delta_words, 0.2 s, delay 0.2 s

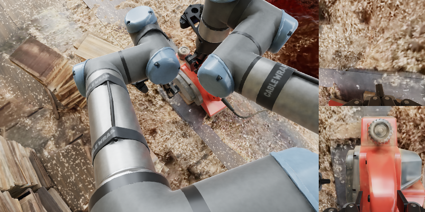R 132 668 399, 0 100 -1, 84 1 54, 50. L 35 745 334, 27 94 -20, -55 32 77, 0. Camera 811, 0 93 37, 100 0 0

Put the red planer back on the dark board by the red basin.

R up 1 tipaway 0 close 41 L right 0
